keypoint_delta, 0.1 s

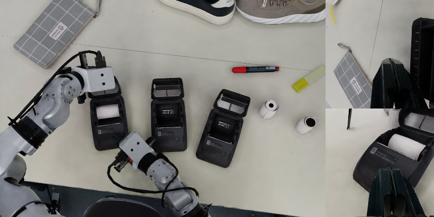R -116 872 225, -72 27 63, 66 1 75, 0. L -164 809 380, 31 72 62, 11 62 -78, 0. Camera 915, 0 95 33, 100 0 0

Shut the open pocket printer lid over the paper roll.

R502506499503507499504508499 L503498471504501497502502498
